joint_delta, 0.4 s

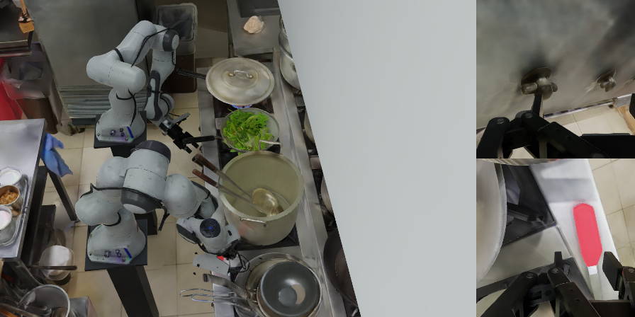R joints -51 24 33 -159 15 183 -102, 363 -376 117, 12 18 -98, -90 43 -3, 45. L joints 61 84 -2 -114 -85 118 -16, 285 365 -126, 68 -62 -39, -40 -76 52, 88. Camera 321 -1318 1968, 7 61 -79, 99 -11 0

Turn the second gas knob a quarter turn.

R600560441472461606433501 L506456505462478516503499
